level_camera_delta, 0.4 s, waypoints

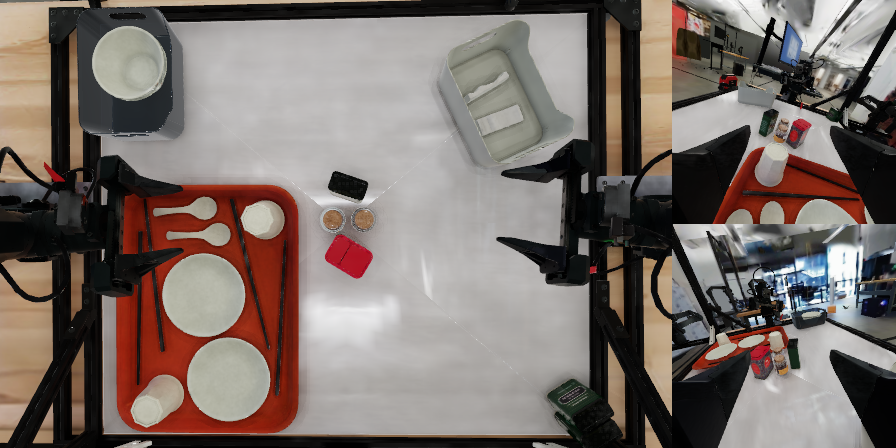R 207 524 22, -99 6 13, 14 17 98, 80. L -227 527 6, 99 7 11, 13 -29 -95, 80. Camera 697, -3 100 0, 100 3 0

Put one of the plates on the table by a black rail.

L491515494489506520447
